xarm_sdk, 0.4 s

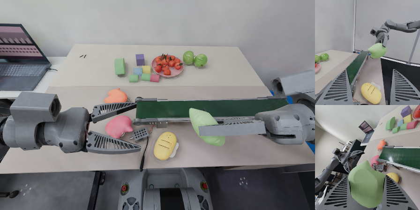R 424 -56 214, 11 90 -42, 48 -42 -77, 96. L 439 124 196, 14 -97 -22, -98 -16 11, 118. Camera 309 76 488, 55 -4 -84, -2 -100 3
right.set_servo_cartesian([423.6, -55.9, 213.6, -118.4, -28.8, 7.5])
right.set_gripper_position(678)
left.set_servo_cartesian([439.1, 124.0, 196.2, 153.0, -76.0, -54.3])
left.set_gripper_position(835)

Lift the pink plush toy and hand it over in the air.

right.set_servo_cartesian([427.4, -73.5, 180.2, -139.0, -34.6, 21.9])
right.set_gripper_position(627)
left.set_servo_cartesian([469.8, 169.5, 167.7, 177.0, -62.0, -85.7])
left.set_gripper_position(850)
